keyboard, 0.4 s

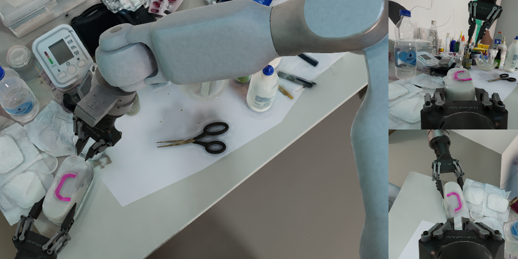R -214 1109 286, -39 87 -31, -79 -14 60, 15. L -273 1199 212, 38 19 90, 92 -12 -36, 62. Camera 1262, 0 96 29, 100 0 0

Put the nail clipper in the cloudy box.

L> d2 f5 s1 i3 j7 x41
